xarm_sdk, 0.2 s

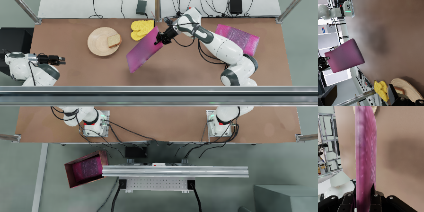R 466 3 1141, -24 73 -64, 2 -65 -76, 23. L 378 683 1058, 15 -91 -39, 13 41 -90, 88. Camera -307 -9 2358, 25 0 -97, 0 -100 0
right.set_servo_cartesian([465.8, 2.8, 1140.9, -130.1, 8.4, 11.5])
right.set_gripper_position(217)
left.set_servo_cartesian([377.7, 683.4, 1058.2, -113.4, 10.1, -174.9])
left.set_gripper_position(847)

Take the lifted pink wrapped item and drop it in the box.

right.set_servo_cartesian([473.6, 51.4, 1159.9, -113.0, 3.6, 6.7])
right.set_gripper_position(2)
left.set_servo_cartesian([436.3, 625.0, 1088.8, -105.3, 3.5, -177.3])
